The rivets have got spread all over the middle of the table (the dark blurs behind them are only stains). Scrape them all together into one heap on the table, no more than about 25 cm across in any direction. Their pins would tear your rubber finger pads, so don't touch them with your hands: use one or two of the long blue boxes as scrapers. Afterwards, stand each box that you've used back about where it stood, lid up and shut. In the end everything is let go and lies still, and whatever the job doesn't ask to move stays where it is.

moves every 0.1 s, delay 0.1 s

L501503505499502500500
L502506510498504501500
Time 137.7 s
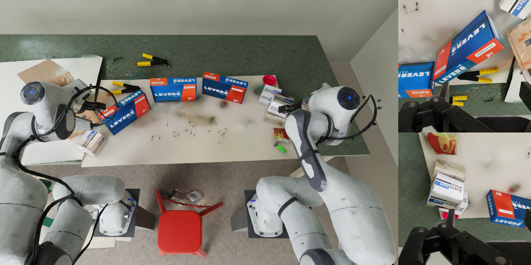C562 R602691379498589546400499499088e588645230 L383692380501589546400500502088e394644232

L504514523495509502500
L506520535492514502500
L505518536492514502500
L504520542491515502500
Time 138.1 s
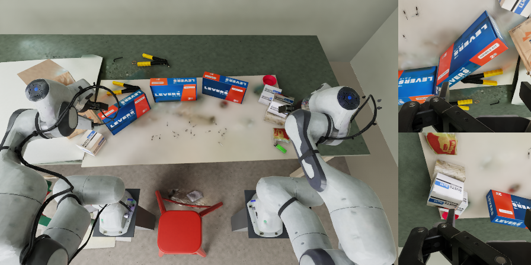C562 R602691379498589546400499499088e588645230 L385697385504591541401499511088e392638239

L503521545490516503500
L503520543491516503500
L503522545491517503500
L503524546491517503500
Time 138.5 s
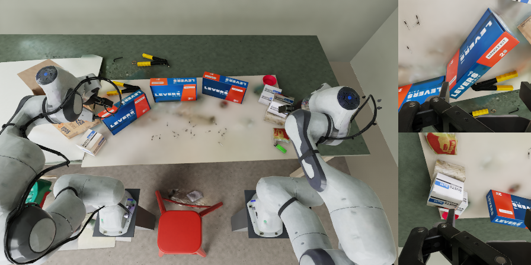C562 R602691379498589546400499499088e588645230 L387703393507594533403498525088e388628253

L503522543491516503500
L504524543491516503500
L505526544491517503500
L505525541492516502500
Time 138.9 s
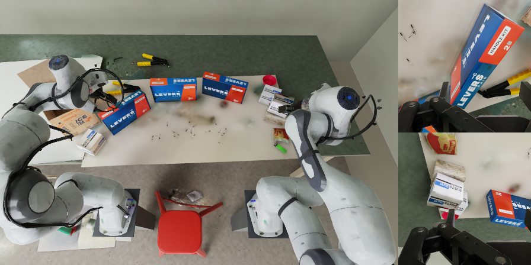C562 R602691379498589546400499499088e588645230 L387712405507597522409497542088e386620274

L505528540491516501500
L505531539491517501500
L505529535491516501500
L504531532491515502500
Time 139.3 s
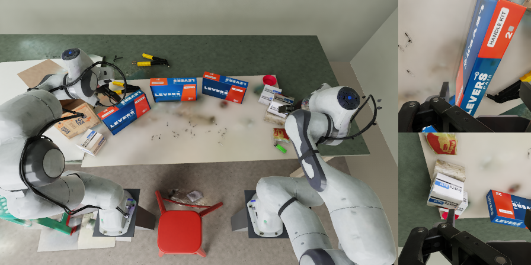C562 R602691379498589546400499499088e588645230 L389722414507599512417499556088e389618293

L504530527491515501500
L504528523491513501500
L503521518493511500500
L502517514494509500500
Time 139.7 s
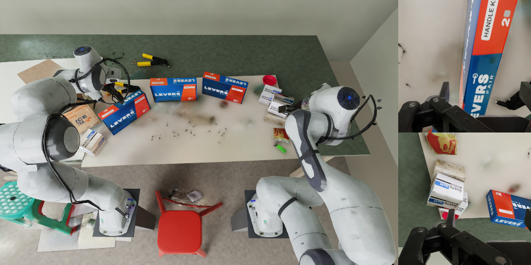C562 R602691379498589546400499499088e588645230 L389731420505600503425502566088e393619307

L502513510495508499500
L502511508496507499500
L502509506496506499500
L503508505496505499500
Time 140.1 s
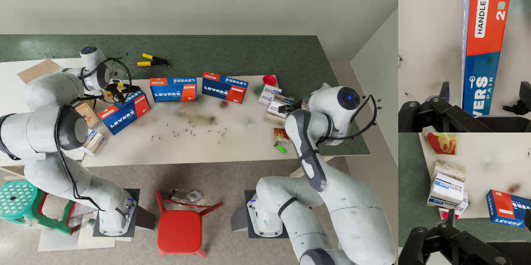C562 R602691379498589546400499499088e588645230 L389736422504600499430503571088e395620314

L503506505497504498500
L503506505497504498500
L503506504497504498500
L503506503497504498500
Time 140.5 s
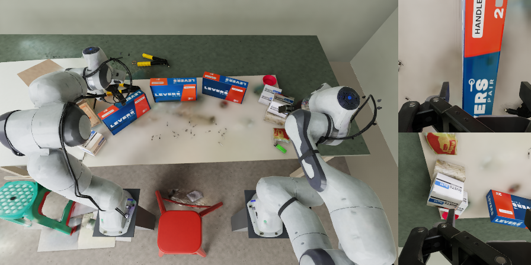C562 R602691379498589546400499499088e588645230 L389739423503600497432504573088e396621317

L503503503498503498500
L503501503498502498500
L503499503
L503498503
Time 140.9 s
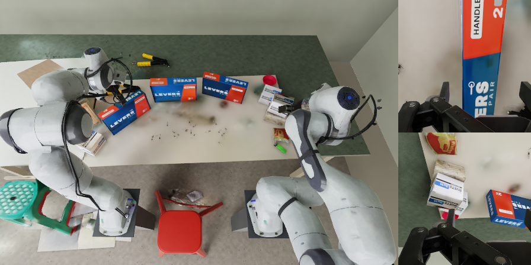C562 R602691379498589546400499499088e588645230 L389740423503600496433505574088e396622318

L503498503
L503498502
L502498502
L501499502
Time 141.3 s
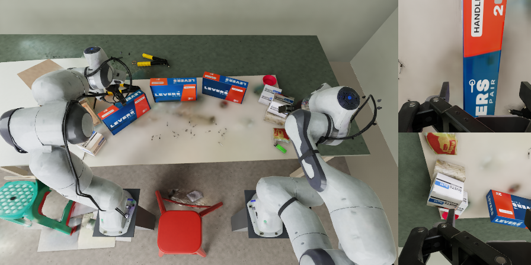C562 R602691379498589546400499499088e588645230 L390740423504600495434506575088e396622319

hold
hold
hold
hold
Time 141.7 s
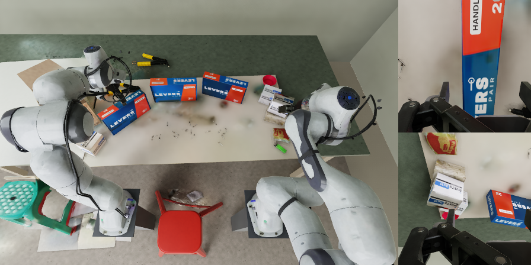C562 R602691379498589546400499499088e588645230 L390740424505600495434507575088e397622320

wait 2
L502507498
L504514496
L504522496
L504527496
L503527498
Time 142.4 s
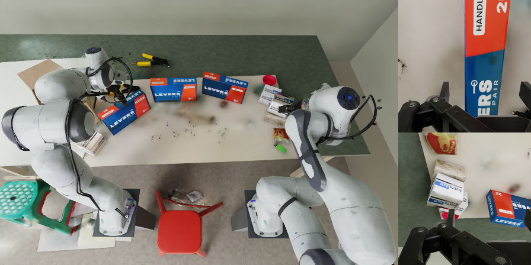C562 R602691379498589546400499499088e588645230 L391743423505600493434509575088e397623321

L502524498
L502519499
L502514499
L503512500
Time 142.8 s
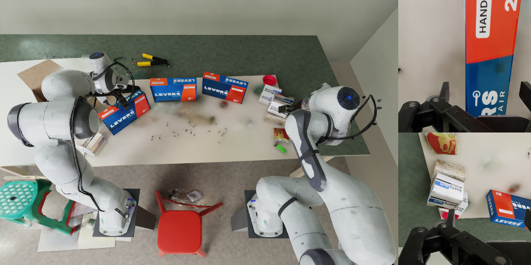C562 R602691379498589546400499499088e588645230 L391749422505600493434509575088e398624324

L503512500
L503512500
L503513499
L503510499
